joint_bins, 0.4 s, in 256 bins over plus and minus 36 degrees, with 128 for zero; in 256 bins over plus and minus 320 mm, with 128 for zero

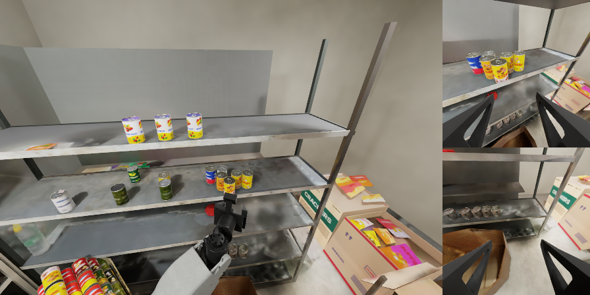R joints 15 -3 -1 62 -3 21 1, 438 -260 -422, 93 -1 -37, -1 -100 2, 89. L joints 14 27 -39 -117 38 28 -33, 594 16 90, 93 -30 -20, -31 -95 0, 75. Torso joints -115. Base. Camera 148 62 582, 89 1 -46, 1 -100 0

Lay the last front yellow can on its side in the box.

128 128 128 128 128 128 128 253 131 117 128 139 125 128 108 216 128 128 128 128
